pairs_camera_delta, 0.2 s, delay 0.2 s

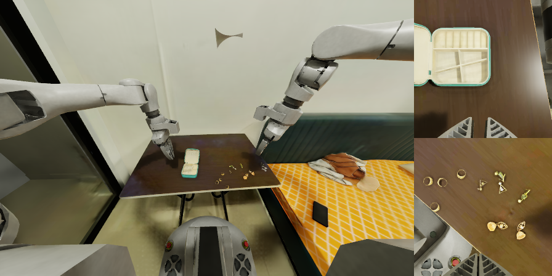R 243 69 543, -16 76 63, 70 -37 62, 0. L -198 103 641, 16 85 51, -7 52 -85, 11. Base. Camera 580, 1 -85 -53

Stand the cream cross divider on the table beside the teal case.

R: position x=+0 y=+0 z=+0 | L: position x=+0 y=+0 z=+0 rotation rx=+0.1 ry=-0.1 rz=+0.0 grip=+1 | base forward=+10 left=+3 turn_left=+0.0
